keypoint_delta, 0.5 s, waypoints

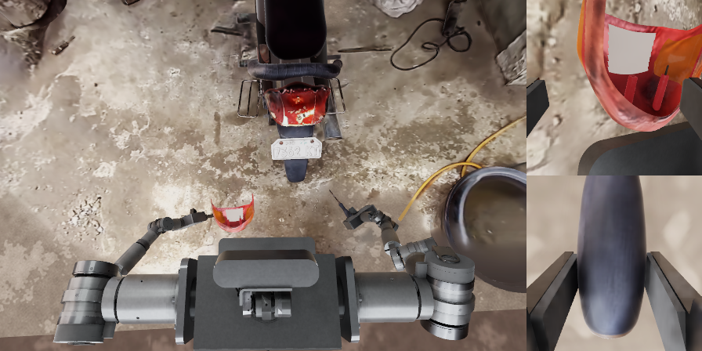R 437 1659 312, -11 98 17, 83 0 56, 31. L -298 1548 291, 55 78 29, 78 -60 15, 64. Camera 1682, -1 95 31, 100 1 0

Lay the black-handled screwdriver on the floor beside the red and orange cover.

R437404474475486509425496470 L577416493509490492521493497
